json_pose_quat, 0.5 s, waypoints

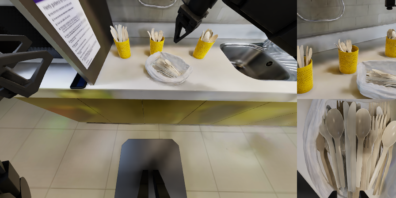R 590 -91 202, 21 27 -94, 78 -62 0, 16. L 395 266 266, 82 -57 4, -57 -82 0, 99. Base. Camera 218 26 363, 51 -1 -86, 0 -100 1
{"right": {"position": [0.590, -0.091, 0.202], "rotation": [0.076, -0.888, -0.427, -0.155], "gripper": 0.016}, "left": {"position": [0.395, 0.266, 0.266], "rotation": [0.215, 0.662, -0.207, 0.687], "gripper": 0.099}, "base": [0.000, 0.000, 0.000]}

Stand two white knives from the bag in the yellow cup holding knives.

{"right": {"rotation": [0.075, -0.888, -0.427, -0.156], "gripper": 0.017}, "base": [0.024, 0.004, 0.000]}
